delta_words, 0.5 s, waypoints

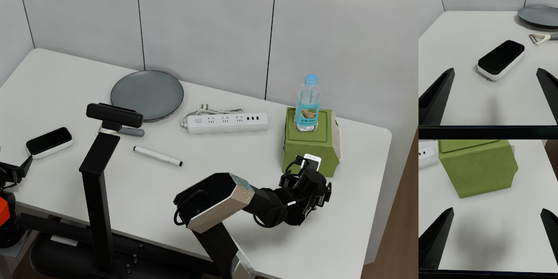R 250 1302 1089, 32 39 86, 93 5 -37, 94. L -523 1342 1210, 29 11 95, 96 0 -29, 94. Camera 1437, 0 73 69, 100 0 0

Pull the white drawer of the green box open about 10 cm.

R right 156 down 14 away 78 tipnear 3 ccw 14 tipleft 7
